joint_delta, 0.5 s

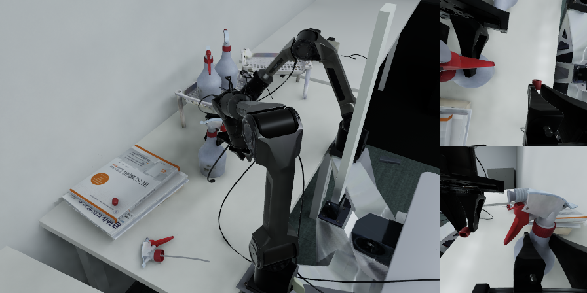R joints 15 121 -61 -86 -67 36, 341 0 120, 5 96 -28, 100 -5 -1, 35. L joints -39 95 -66 -22 59 56, 207 33 135, -8 -32 -94, -99 -7 10, 14. Camera -174 795 834, 41 -67 -62, -85 -52 0

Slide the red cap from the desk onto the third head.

R500500500500500500465 L504482430476526058493
